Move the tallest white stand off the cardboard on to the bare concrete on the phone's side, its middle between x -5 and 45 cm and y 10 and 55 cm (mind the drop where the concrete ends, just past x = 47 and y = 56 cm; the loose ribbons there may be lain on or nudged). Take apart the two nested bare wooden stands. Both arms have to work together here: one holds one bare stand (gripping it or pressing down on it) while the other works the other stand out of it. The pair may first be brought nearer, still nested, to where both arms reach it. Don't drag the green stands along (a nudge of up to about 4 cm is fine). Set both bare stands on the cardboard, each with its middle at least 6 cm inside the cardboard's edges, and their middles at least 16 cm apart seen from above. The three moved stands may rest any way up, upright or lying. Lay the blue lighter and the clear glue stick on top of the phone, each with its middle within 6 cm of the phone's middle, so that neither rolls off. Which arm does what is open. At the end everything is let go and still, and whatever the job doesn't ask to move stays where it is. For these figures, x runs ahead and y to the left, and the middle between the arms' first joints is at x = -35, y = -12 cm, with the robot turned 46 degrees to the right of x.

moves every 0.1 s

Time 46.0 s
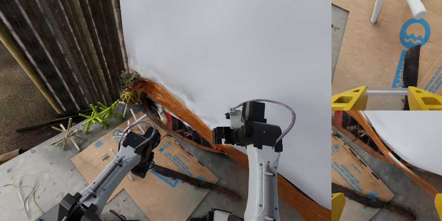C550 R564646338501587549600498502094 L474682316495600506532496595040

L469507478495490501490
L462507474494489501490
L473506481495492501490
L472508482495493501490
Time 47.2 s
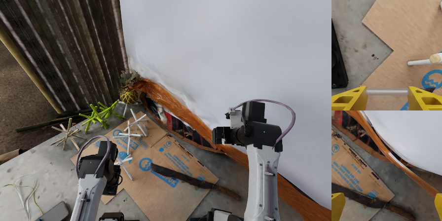C550 R564646338501587549600498502094 L445682299494600505500495600040

L467515481493496502490
L460516478493494503490
L471514483493498502490
L471515485494499502490
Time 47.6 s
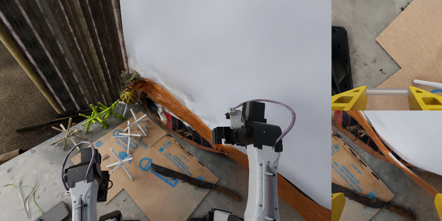C550 R564646338501587549600498502094 L434685293492600503489496599040

L466517485494498502490
L460518481494495503490
L471515484493499502490
L472517484493499501490
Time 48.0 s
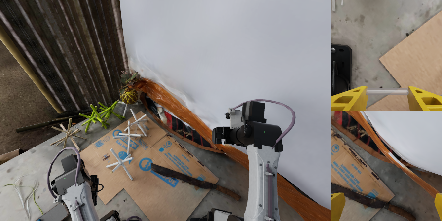C550 R564646338501587549600498502094 L424687289487599503480495598040

L467520484493497500490
L462522480493495500490
L474519483492498498490
L475521483492498498490
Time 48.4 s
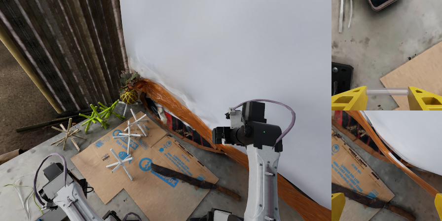C550 R564646338501587549600498502094 L413690286485599501472495596040

L470522484494496499490
L464525480494493498490
L477522482493496496490
L477523483493496496490
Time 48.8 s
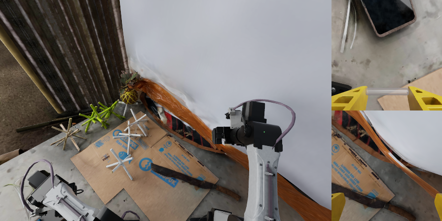C550 R564646338501587549600498502094 L402694282482598498465495593040

L472524484495495497490
L466528481495492497490
L478523484495495496490
L477522485495496496490
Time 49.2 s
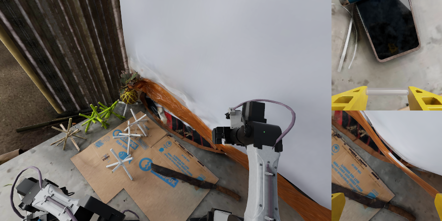C550 R564646338501587549600498502094 L393700279483598496458496590040

L471523485496495497490
L464525484496494497490
L464524485496496497490
L465523486497499498490
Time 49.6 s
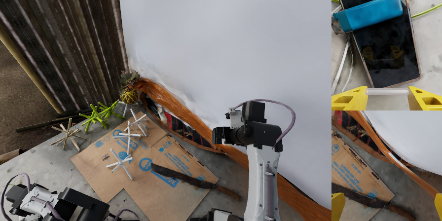C550 R564646338501587549600498502094 L382706276484599494452498588040

L472522488497500498490
L479521489497501497490
L486518491497501497490
L489516492498501498490
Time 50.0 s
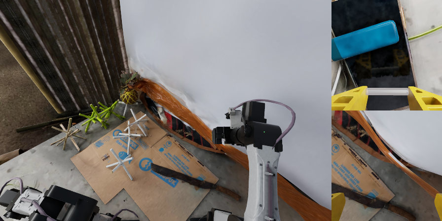C550 R564646338501587549600498502094 L377711274484599493452498588040

L493513493
L495511494498501498490
L498511494498500497490
L498511494498500497490
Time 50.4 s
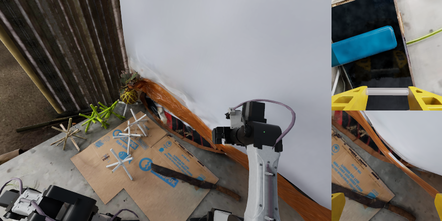C550 R564646338501587549600498502094 L376711274483598493453498588041

L498510494498500497490
L498510494498500497490
L499508495498500498516
L498503497499500499516
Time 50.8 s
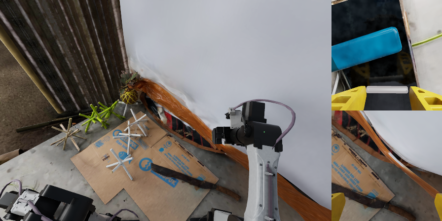C550 R564646338501587549600498502094 L375714273486599492453500588049

L498501497499500500511
L499500498
hold
hold
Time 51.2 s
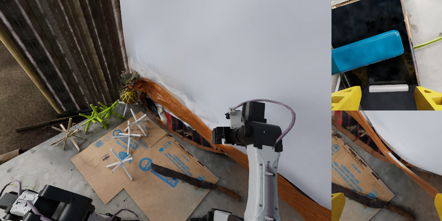C550 R564646338501587549600498502094 L375714273486599492453501588055

L500490500
L500480500
L499464500
L499452501
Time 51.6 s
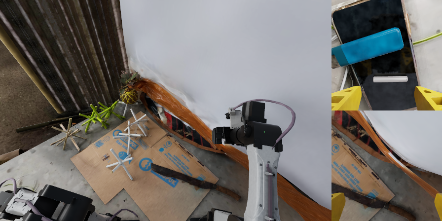C550 R564646338501587549600498502094 L376708273490599491453503588055

L496460501501500504500
L496476501501500505500
L501491500
L504496499
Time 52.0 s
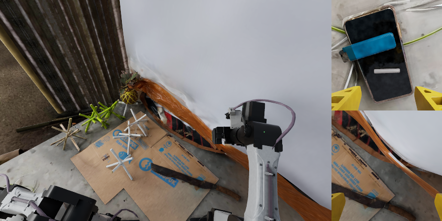C550 R564646338501587549600498502094 L374701273486599491453501588055

L504496499
L504496499
L503496500
L502496500
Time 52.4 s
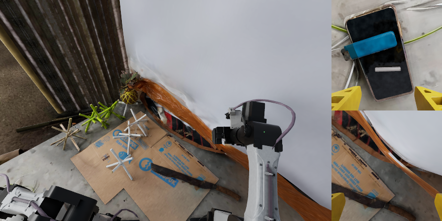C550 R564646338501587549600498502094 L374700273486599491453501588055

L502498500
hold
hold
hold
L512497509499504502500
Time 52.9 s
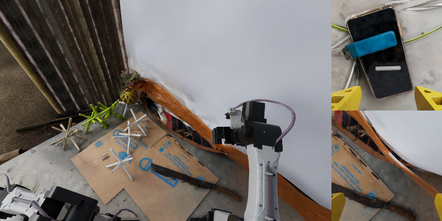C550 R564646338501587549600498502094 L375700273485599491453501588055

L524493517497508504500
L529492520496509504500
L532493523495510504500
L533495522494510504500
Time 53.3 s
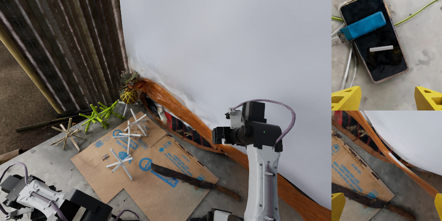C550 R564646338501587549600498502094 L383695280478597491464501593055

L536495522494511504500
L525497514496507504500
L524497513496506504494
L529496515494507504494
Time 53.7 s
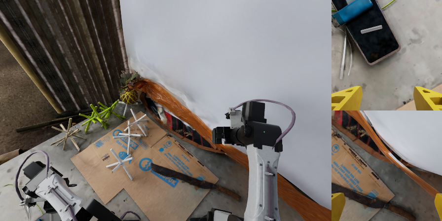C550 R564646338501587549600498502094 L392692287471595490476503597052

L535493520494510505500
L524496513496506505500
L522495511496505506500
L527495512495506506500
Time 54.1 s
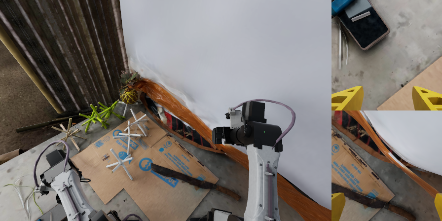C550 R564646338501587549600498502094 L402688293465593491489506599050

L533492517495509507500
L521494512497504507500
L519492513499504508494
L523488516499506509494
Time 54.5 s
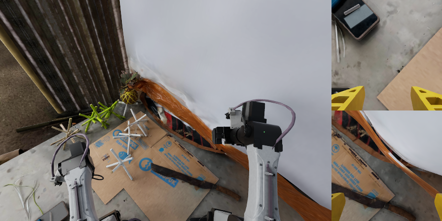C550 R564646338501587549600498502094 L412685298459591491500510600046

L530484521499509509500
L518485518501504508500
L517485520502503509500
L522486521501505510500
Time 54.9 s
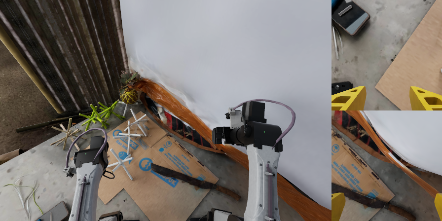C550 R564646338501587549600498502094 L421681302452588495511512599045

L529484526501508510500
L520488521502504508500
L520489523503504509500
L523489525502507509500
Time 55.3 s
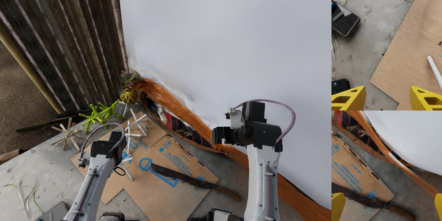C550 R564646338501587549600498502094 L429677309445584500521514597044

L530488530502510510500
L521491523502506508500
L520495526503506508500
L521497531503508509500
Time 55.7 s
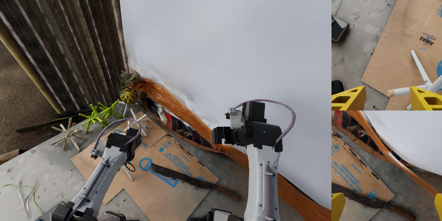C550 R564646338501587549600498502094 L437675316440580506530515594044

L525498534502510510500
L520499528502508509500
L512503526502505506500
L506507525503503505500
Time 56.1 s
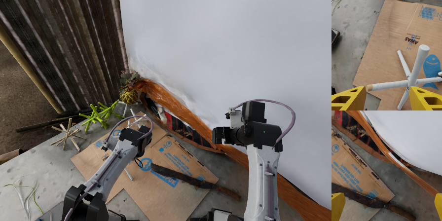C550 R564646338501587549600498502094 L442675323435575512536517592044

L505509523502503504500
L503509519500504504500
L503508516499504504500
L502508515499503504500
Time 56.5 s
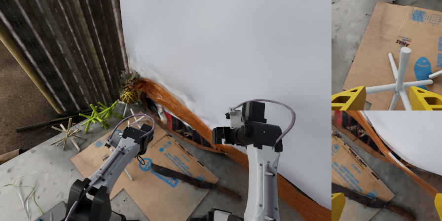C550 R564646338501587549600498502094 L443677328435574515538516591044

L502508514499503504500
L502508513499503503500
L502508513499503503500
L502508511498502503500
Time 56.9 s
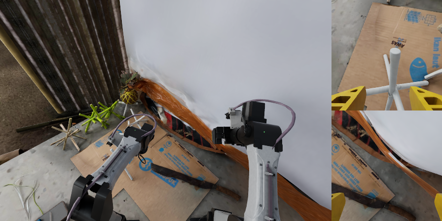C550 R564646338501587549600498502094 L444678331434574517540515590044

L501507509498502503500
L500505507499501503500
L500503507
L500503506
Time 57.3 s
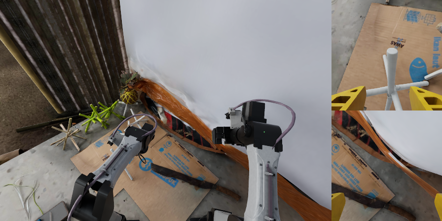C550 R564646338501587549600498502094 L444679332434573516541517590044

L500504506
L501503505
L500501503
L500499502
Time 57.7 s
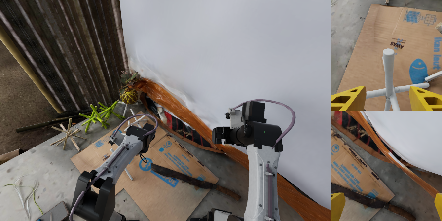C550 R564646338501587549600498502094 L444680333432572516541518590044

L501499502
hold
hold
hold
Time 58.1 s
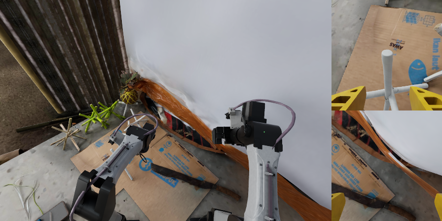C550 R564646338501587549600498502094 L444680333432572516541518590044

hold
L493509502
L487518503
L481523499497500501500
L480522493494501502500
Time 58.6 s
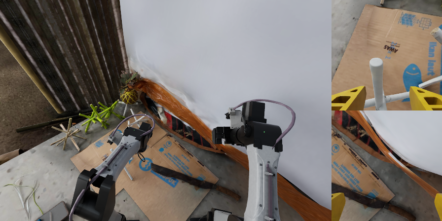C550 R564646338501587549600498502094 L441685336433572519540514591044

L483517493495502501500
L486514493495502501500
L490508492496501501492
L494504491496501501492
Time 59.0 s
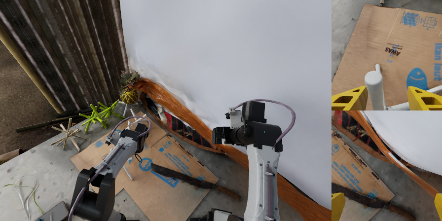C550 R564646338501587549600498502094 L438688337433572518541516590039

L496503491
L496503492
L496503492
L496503492
